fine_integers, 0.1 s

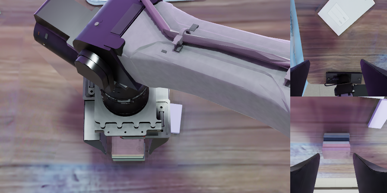R 170 -11 49, -2 -1 -100, 2 -100 1, 57. L 274 359 306, 45 1 -89, 3 -100 0, 87. Camera 0 -28 708, 34 -1 -94, 1 -100 1
17009,-1128,4857,31314,289,-313,5699,27427,35900,30630,-30507,-545,-7264,8700

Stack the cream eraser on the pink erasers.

17940,-1033,8416,31729,-106,216,5822,27442,35897,30654,-30502,-535,-7284,8700
